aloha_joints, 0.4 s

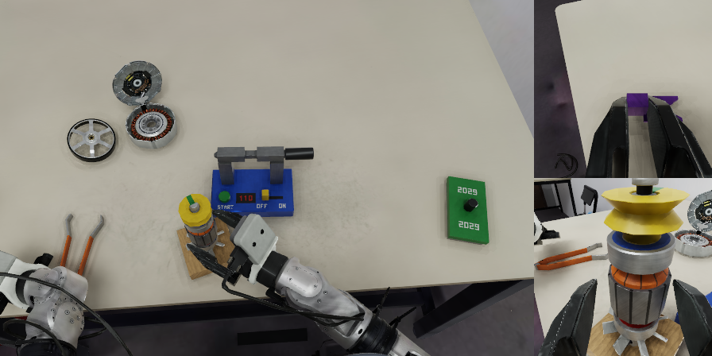R joints -14 -10 34 -4 15 8 7, 321 58 100, 71 71 -1, 71 -71 0, 59. L joints -36 48 -42 33 -90 -6 62, 348 391 33, 43 76 -49, 86 -50 -1, 13. Camera 60 31 687, 48 -12 -87, -25 -97 0
[-0.633, 0.845, -0.726, 0.584, -1.576, -0.099, 1.083, 0.16, -0.236, -0.174, 0.590, -0.078, 0.262, 0.141, 0.116, 0.71]

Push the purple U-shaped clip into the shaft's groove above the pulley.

[-0.407, 1.159, -0.679, 0.030, -1.598, -0.093, 0.944, 0.00, -0.300, -0.120, 0.591, 0.033, 0.252, 0.129, 0.106, 0.68]
